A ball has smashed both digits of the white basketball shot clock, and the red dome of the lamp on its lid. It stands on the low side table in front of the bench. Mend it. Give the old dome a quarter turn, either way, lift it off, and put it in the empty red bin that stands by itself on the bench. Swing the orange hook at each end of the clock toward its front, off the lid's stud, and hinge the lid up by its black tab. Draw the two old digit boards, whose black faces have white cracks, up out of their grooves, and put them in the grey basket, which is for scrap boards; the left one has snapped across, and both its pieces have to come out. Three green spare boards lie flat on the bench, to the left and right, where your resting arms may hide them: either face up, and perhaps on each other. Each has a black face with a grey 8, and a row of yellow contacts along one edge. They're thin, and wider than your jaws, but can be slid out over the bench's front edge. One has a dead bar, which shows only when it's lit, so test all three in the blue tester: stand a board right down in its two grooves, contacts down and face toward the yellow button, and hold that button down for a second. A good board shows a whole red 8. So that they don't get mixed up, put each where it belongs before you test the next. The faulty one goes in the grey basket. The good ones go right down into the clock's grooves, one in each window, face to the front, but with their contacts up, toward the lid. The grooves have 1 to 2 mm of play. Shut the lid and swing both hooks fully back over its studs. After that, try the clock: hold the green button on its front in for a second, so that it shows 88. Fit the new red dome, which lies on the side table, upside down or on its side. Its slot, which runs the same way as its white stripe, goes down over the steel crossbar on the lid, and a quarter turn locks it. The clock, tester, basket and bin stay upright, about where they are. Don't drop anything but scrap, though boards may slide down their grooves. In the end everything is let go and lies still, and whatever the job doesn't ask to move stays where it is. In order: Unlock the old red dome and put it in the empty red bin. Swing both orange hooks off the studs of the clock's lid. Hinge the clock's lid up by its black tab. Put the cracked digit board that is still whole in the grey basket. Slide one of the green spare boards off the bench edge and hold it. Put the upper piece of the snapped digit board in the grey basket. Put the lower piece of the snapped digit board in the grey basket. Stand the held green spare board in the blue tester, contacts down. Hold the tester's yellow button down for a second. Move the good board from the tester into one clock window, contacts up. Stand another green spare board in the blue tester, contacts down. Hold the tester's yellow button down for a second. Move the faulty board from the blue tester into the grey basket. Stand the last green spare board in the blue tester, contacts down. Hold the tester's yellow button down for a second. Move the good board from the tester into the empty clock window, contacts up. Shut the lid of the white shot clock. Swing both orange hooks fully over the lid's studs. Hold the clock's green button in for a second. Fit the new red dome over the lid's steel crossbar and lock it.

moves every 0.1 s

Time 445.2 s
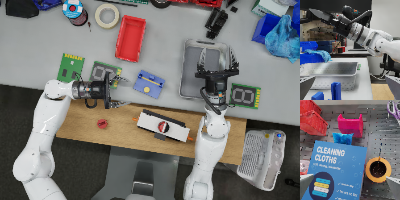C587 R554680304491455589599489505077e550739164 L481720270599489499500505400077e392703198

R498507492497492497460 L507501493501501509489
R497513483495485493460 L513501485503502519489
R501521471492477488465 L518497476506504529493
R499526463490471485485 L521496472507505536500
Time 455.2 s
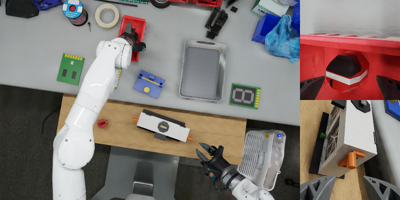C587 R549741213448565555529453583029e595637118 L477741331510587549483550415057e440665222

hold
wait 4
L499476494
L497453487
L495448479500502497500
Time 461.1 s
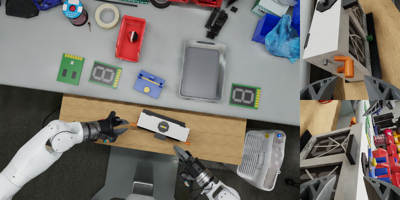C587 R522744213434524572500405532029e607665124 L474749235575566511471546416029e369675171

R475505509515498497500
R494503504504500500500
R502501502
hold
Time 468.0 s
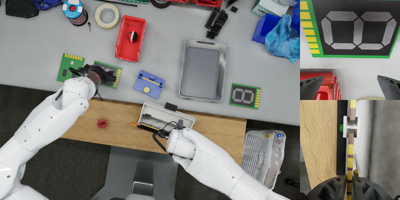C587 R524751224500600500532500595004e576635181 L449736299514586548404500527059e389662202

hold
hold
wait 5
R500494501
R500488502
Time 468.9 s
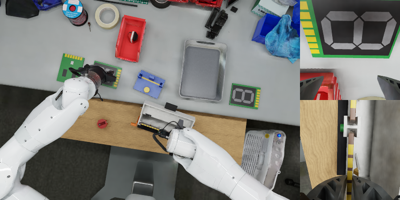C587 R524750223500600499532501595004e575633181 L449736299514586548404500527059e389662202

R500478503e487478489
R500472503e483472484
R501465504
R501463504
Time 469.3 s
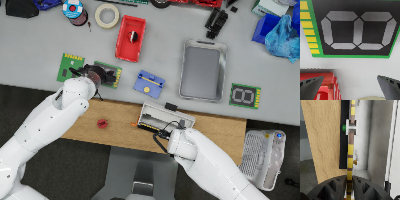C587 R524739224500600499532501595004e571625175 L449736299514586548404500527059e389662202

R500461504
R499461503e482474476
R499460503e478473475
R502460503
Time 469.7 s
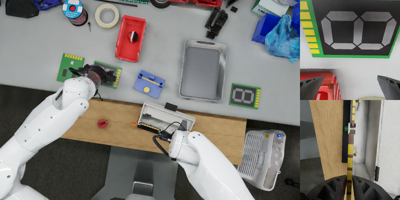C587 R524724223500600498532501595004e566617167 L449736299514586548404500527059e389662202

R501476504
R500491504
hold
hold
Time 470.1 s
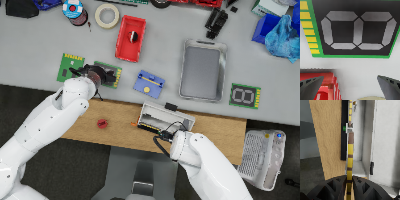C587 R524720224500600500532500595004e565615164 L449736299514586548404500527059e390662202

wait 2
R500486506502498501496 L503513513
R500472512503496502496 L506525525
R503454524506493504496 L506532520
R506445530509490506496 L505531511
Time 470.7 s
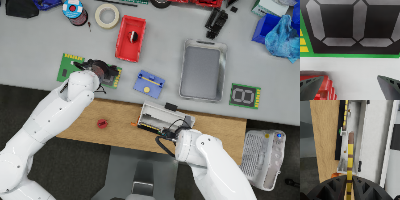C587 R525707230496600504523497597004e566614161 L450744306514586549404500526059e394664206

R519454540515489506496 L502522504
R530468545520489505496 L500514500
R537493546523491502496 L500508498
R539511547525492500496 L499507498
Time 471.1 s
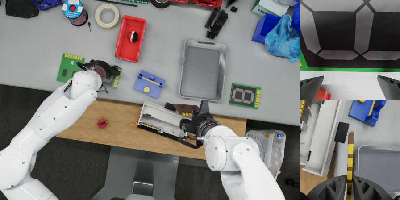C587 R537697250490594534508467594004e576618154 L451749307514586549404500527059e395666208

R536523545525491498496e541529491 L498504494
R533525546525491497496e539533496 L496502490
R529525546525489497496 L493501483
R529524548525488497496 L491500477e484495486
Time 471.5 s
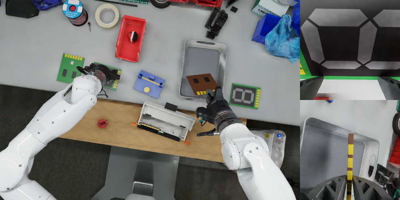C587 R551704271487574566491433573004e590629153 L450750302514586549404500527059e392666205

R522531536518492499496 L490500473
R515540524510495500496 L489499472
R506545514504497500496 L489499474
R502549509 L490500477
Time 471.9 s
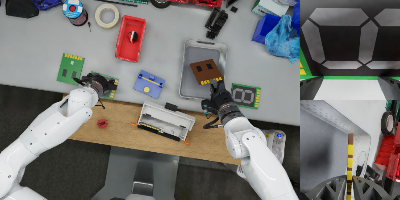C587 R557718282483563575486423562004e594637158 L447750291514586549404500527059e386665199

R499532503 L492500482
R499513500e503508505 L493500484
Re503505500 L495500491
L497499497
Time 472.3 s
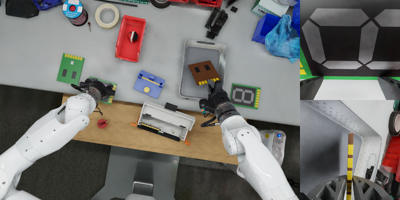C587 R556724282483564575486423563004e595640161 L446750287514586549404500527059e382666195

L499492503
L500486506
L496482495502494491463
L492484481504489482463
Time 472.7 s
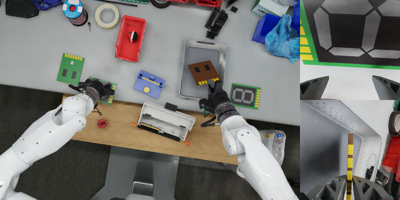C587 R556724282483564575486423563004e595640161 L446745285518584551403507523039e379667190

L484489467505484473475
L481490463506481468493
L479496463506479467500
L480502464506478467500
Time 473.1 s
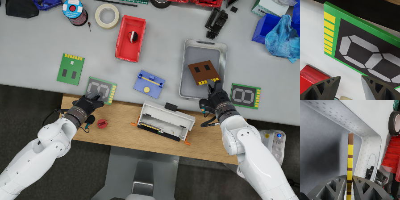C587 R556724282483564575486423563004e595640161 L442741273538565566412548503023e368677162

L483508467506479468500
L484511470506479468500
L487513474506480468500
L490513476506480468500e504498475
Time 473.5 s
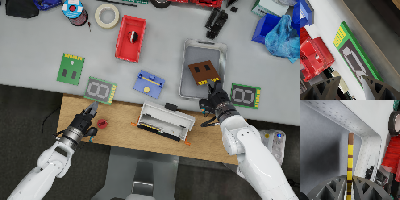C587 R556724282483564575486423563004e595640161 L438743263541537583445583490023e368682140

L493512481505480467500e501499496
L497516481503482468500
L499511489503484473500
L502503497503487477500
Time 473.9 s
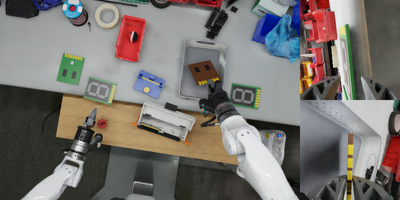C587 R556724282483564575486423563004e595640161 L436749255529518594489598484023e368685141

L503496503503493488500
L501493506503498497500e499503509
L500495504e499498506
hold
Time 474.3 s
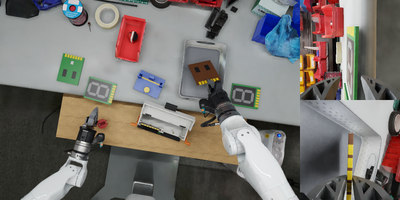C587 R556724282483564575486423562004e595640161 L437747257527514595496599487023e368687145

hold
hold
R500500500500500500520 L499503506507500498500
R500500500500500500520 L500507511514500496500
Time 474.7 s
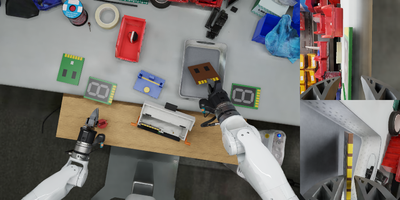C587 R556724282483564575486423562015e595640160 L437751256527509596498600491023e369691146

R503485488500500500515 L502499522512500497500
R506470475 L503489527508499497500
R485478466493504501500 L504491523504499499500
R463495462485507501500 L504497520
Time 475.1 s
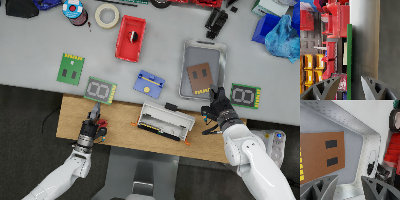C587 R554718272486570570491428569023e595637154 L439750264527501596500600499023e372701146

R444506458479506502500 L502496513501500500477
R441508459477508502500e476480525 L501496506501500499477
R439511459477509502500e472484533 L500499501500500500489
R438514459476510502500 L500499501
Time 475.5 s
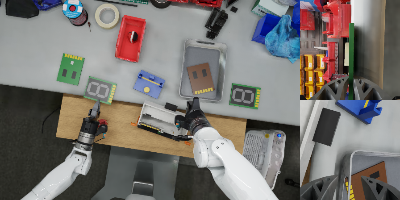C587 R532722254492589545506455589023e585629164 L439750266527500596500600500004e373703146

R441518461477510501500
R442521463478511500500
R444530464478511499500
R446535467479512499500
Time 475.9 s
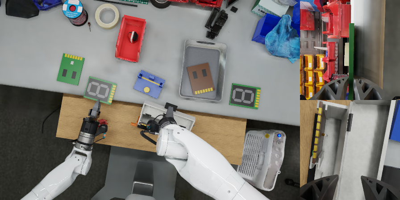C587 R509732239497599515523486596023e568627180 L439750266527500596500600500004e373703146

R456536475483511498500e450509537
R464534481486508498500e451507528
R484520492493504497500
R497508499
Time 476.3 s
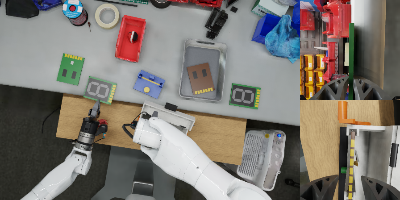C587 R498742232500600500532500595023e553630190 L439750266527500596500600500004e373703146

R501501501
hold
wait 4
R500510499
R500519499
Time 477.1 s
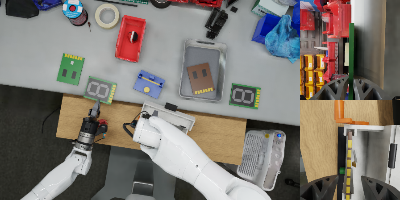C587 R498744233500600500532500595023e552631191 L439749266527500596500600500004e373703146

R500524498
R500524498e484498503
R500514499500500500476e485494499
R505503502501500499476
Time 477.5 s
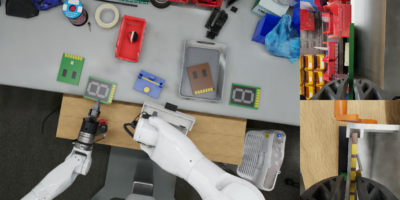C587 R498751232500600499532501595008e549632193 L439749266527500596500600500004e373703146

R502499502501501500489
hold
hold
hold
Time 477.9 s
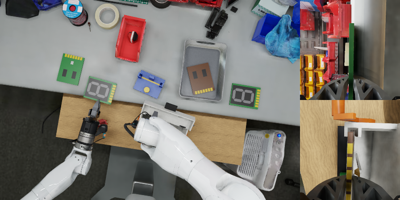C587 R498751232500600500533500595004e549632192 L439749266527500596500600500004e373703146

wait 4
R500494502
R499488503
R499478503e487480486
R499472504e483475481
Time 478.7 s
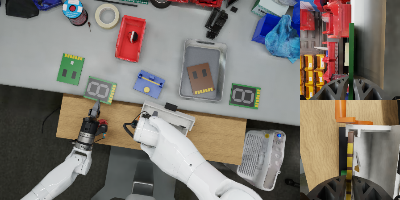C587 R497746232500600499533501595004e547628189 L439749266527500596500600500004e373703146

R501474505
R501481504
R500491500
R499496500e492494495
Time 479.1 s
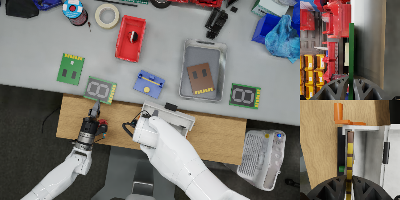C587 R498739233500600500533500594004e545623185 L439749266527500596500600500005e373703146

Re492495496
hold
hold
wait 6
R507488504501499499496 L500495500
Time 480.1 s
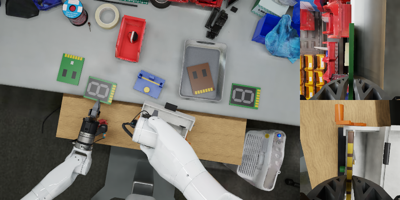C587 R498739233500600500532500595004e543622184 L439749266527500596500600500005e372702147

R514476507501498498496 L500490500
R524460518504496498496 L500480499
R531452524506495498496e504480474 L500474499
R537455532509494500496e511483475 L503483498
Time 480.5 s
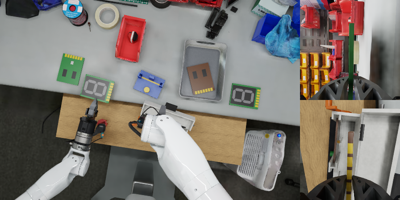C587 R508724240502600505525495597004e546617177 L438740267527500596500600500004e370696148

R543461538511492500496 L504498496
R546476541514491502496 L500503498
R546486544517489504496 L500502499
R548499541518488504496
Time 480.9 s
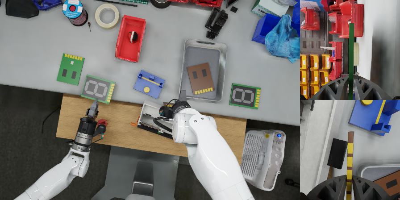C587 R526715258497596527509473596004e558616171 L439740266527500596500600500004e370695149

R549506540519488504496e552517490
R548510539519488502496e549521493
R545512539518488501496
R542511541516489499496
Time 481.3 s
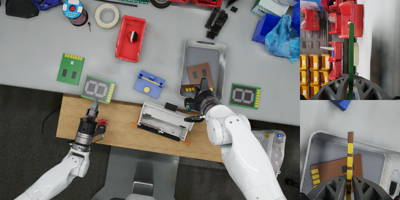C587 R544717275488585551492448585004e574623169 L439741266527500596500600500004e370695149

R543510545514491497496
R530520536509494497496
R519531524505497498496
R506541512e507524520
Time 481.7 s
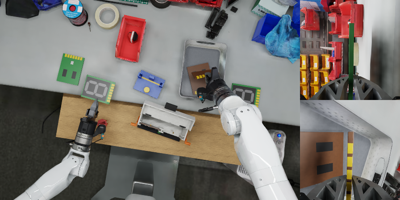C587 R555726288487579560482438577004e578631175 L439741266527500596500600500004e370695149

R501545507e506525519
R498529503
R499511500
R500499502
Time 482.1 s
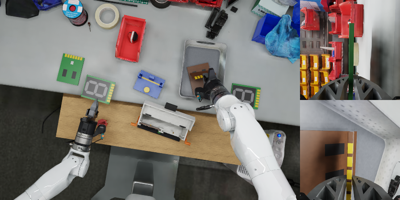C587 R555735289486579560483438577004e579636179 L439741266527500596500600500004e370695149

R499498501
R499498501
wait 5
R500500500500500500520
R500500500500500500520
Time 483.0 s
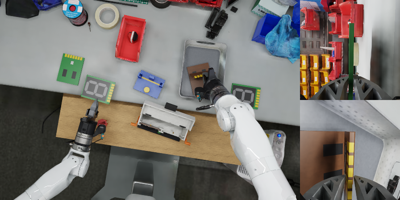C587 R555735290486579560483438577015e579636179 L439741266527500596500600500004e370695149

R500500500500500500515
hold
hold
hold
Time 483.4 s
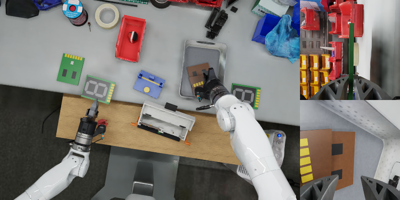C587 R555735290486579560483438577023e579636179 L439741266527500596500600500004e370695149

hold
R502485491
R504469482
R492470472498504499500
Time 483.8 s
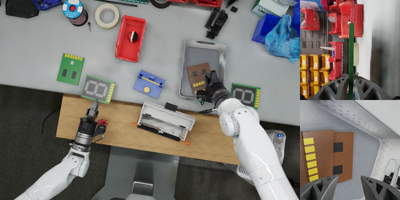C587 R555728285488579560484439577023e581632174 L439741266527500596500600500004e370695149

R477480464497507499500
R458491456495508499500e496483483
R451495454494510499500e492486490
R444496454493510501500
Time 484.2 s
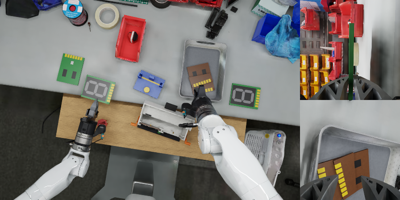C587 R541725268497584555497445583023e578625168 L439741266527500596500600500004e370695149

R444496456492510501500
R444498459490511501500
R444501461489511502500
R444511464486511503500
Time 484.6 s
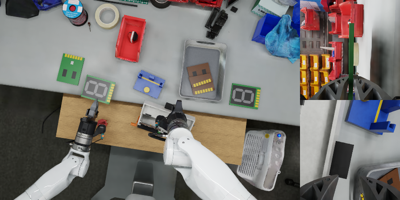C587 R519725251504591541514459590023e568622173 L439741266527500596500600500004e370695149

R444519465482511504500
R447528469479510505500e454504531
R449533472478509505500e451509531
R462532480481507503500
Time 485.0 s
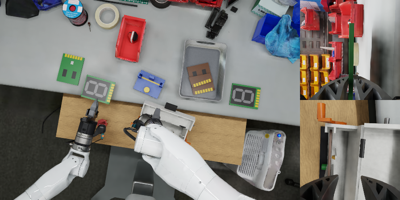C587 R499736237502599512529488595023e552624184 L439741266527500596500600500004e370695149

R469530484483505503500
R483518491490503502500e478510513
R494507497496501501500e486500503
R502500502
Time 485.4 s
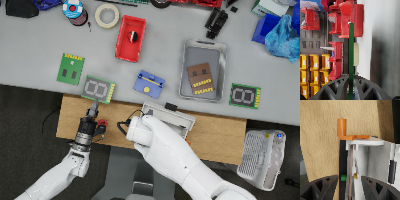C587 R493742234500600500533500595023e544628190 L439741266527500596500600500004e370695149

R501500502
hold
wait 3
R499511500
R499521500
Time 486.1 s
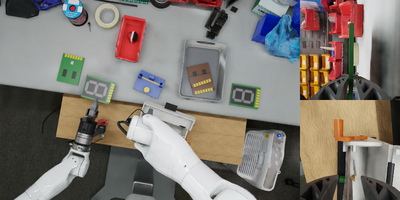C587 R493744235499600500533500595023e543628190 L439741266527500596500600500004e370695149

R500527499e485505505
R501526498e482503504
R505525501
R503525500
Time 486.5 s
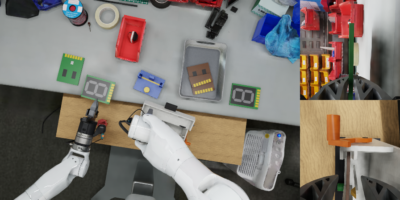C587 R493754235499600500532500595023e539631193 L439741266527500596500600500004e370695149

R501526498
R500526499e489511508
R500516499500500499476e490506504
R502506500500500499477
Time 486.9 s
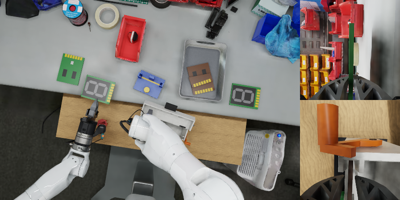C587 R493762234500600500533500595007e536634195 L439741266527500596500600500004e370695149

R501502501500500500489
R500502501
hold
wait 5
R500496501
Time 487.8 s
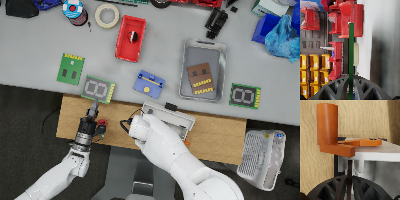C587 R493762234500600499532501595004e536634195 L439741266527500596500600500004e370695149

R499490502
R499478503
R499471504
R499465504e496478482
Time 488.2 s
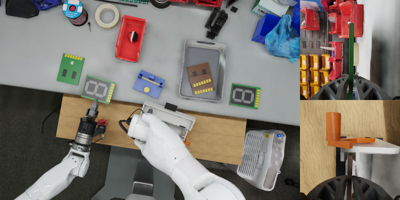C587 R492754234500600499532501595004e536630192 L439741266527500596500600500004e370695149

R499462503e494476480
R500460504
R500461503
R499461503
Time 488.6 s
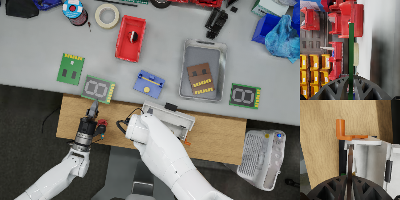C587 R493739234500600499532501595004e535622185 L439741266527500596500600500004e370695149

R499460503
R499475503e493487485
R499490503e492493491
R502499501
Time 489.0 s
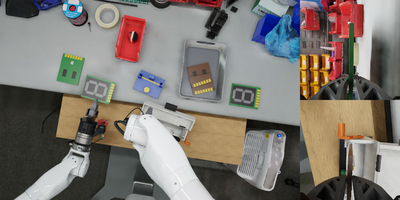C587 R492731235500600500532500595004e534618180 L439741266527500596500600500004e370695149

hold
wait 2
R508485503501498499496
R516471506503497498496
R528455517506495498496
